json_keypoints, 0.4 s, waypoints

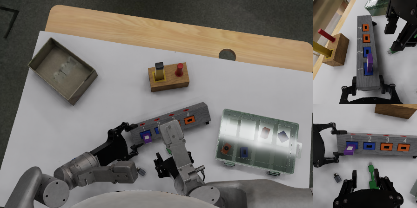R 231 6 75, 45 35 -82, 58 -82 -3, 35. L 266 99 42, 65 -58 -50, -76 -42 -50, 44. Camera 134 17 944, 24 4 -97, 18 -98 0
{"right": {"points": [177.2, -36.7, 173.5, 215.5, 28.2, 76.2, 247.2, -16.8, 74.2]}, "left": {"points": [188.2, 168.2, 101.8, 241.6, 85.5, 26.0, 290.1, 112.2, 58.1]}}

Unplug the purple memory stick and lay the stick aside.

{"right": {"points": [210.3, 11.8, 222.4, 232.7, 64.6, 113.3, 262.0, 17.0, 110.6]}, "left": {"points": [188.2, 168.2, 101.8, 258.3, 94.7, 37.1, 273.4, 103.0, 47.1]}}
